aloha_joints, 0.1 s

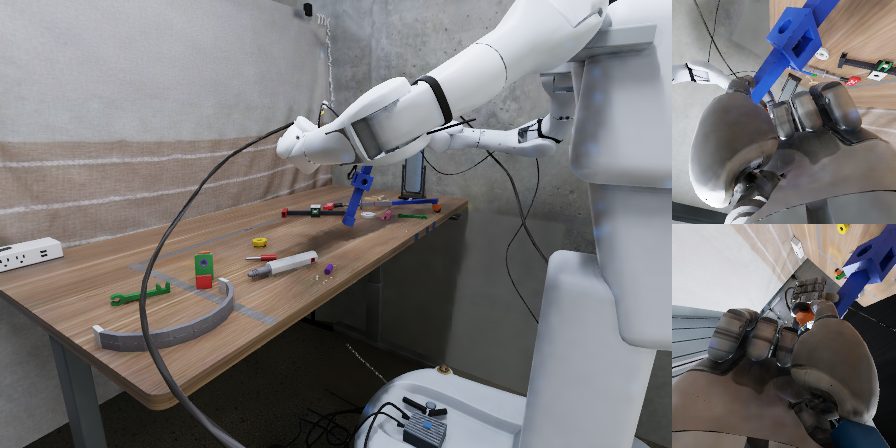R joints -57 -52 -7 -111 -62 39 -31, 462 -62 286, 58 65 -49, -24 -44 -86, 28, tips -48 -144 233, -47 -179 233, -20 -142 134, 1 -143 131, 21 -149 123. L joints 13 48 59 -85 -24 -36 -37, 442 -22 241, -54 -59 -60, 73 -68 1, 17, tips -62 152 217, -63 179 218, -32 149 122, -11 151 120, 9 157 112. Camera -16 916 329, 50 -82 -27, -85 -52 0
[0.218, 0.838, 1.021, -1.492, -0.425, -0.628, -0.650, 0.17, -0.062, 0.152, 0.217, -0.063, 0.179, 0.218, -0.032, 0.149, 0.122, -0.011, 0.151, 0.120, 0.009, 0.157, 0.112, -0.994, -0.913, -0.114, -1.946, -1.074, 0.682, -0.549, 0.29, -0.048, -0.144, 0.233, -0.047, -0.179, 0.233, -0.020, -0.142, 0.134, 0.001, -0.143, 0.131, 0.021, -0.149, 0.123]

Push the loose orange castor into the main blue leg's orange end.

[0.218, 0.838, 1.021, -1.492, -0.425, -0.628, -0.650, 0.00, -0.062, 0.152, 0.217, -0.063, 0.179, 0.218, -0.032, 0.149, 0.122, -0.011, 0.151, 0.120, 0.009, 0.157, 0.112, -1.005, -0.908, -0.115, -1.962, -1.072, 0.675, -0.539, 0.00, -0.048, -0.144, 0.233, -0.047, -0.179, 0.233, -0.020, -0.142, 0.134, 0.001, -0.143, 0.131, 0.021, -0.149, 0.123]
